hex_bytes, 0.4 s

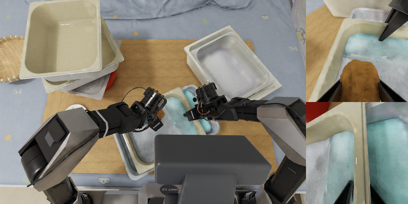R 157 680 145, -43 90 7, 84 38 39, 16. L 11 625 131, 32 92 24, 61 0 -80, 45. Camera 763, 0 96 29, 100 0 0

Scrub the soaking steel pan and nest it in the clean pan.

800800800800800800FFF755850B6D7647F297CB2A
